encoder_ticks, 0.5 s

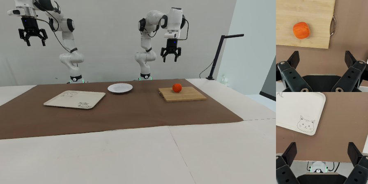R joints 2 -5 -4 -91 -1 87 -3, 527 -413 397, 1 0 -100, 5 -100 0, 88. L joints -3 0 9 -100 -1 99 4, 549 508 273, -6 -1 -100, 10 -99 1, 87. Camera 1493 172 453, -91 9 -40, 10 99 -1
2073,1993,2007,1017,2040,3038,2009,88,2019,2053,2150,906,2037,3172,2095,87

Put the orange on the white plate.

2073,1993,2007,1017,2040,3038,2009,88,2064,2068,2197,739,2033,3386,2203,87
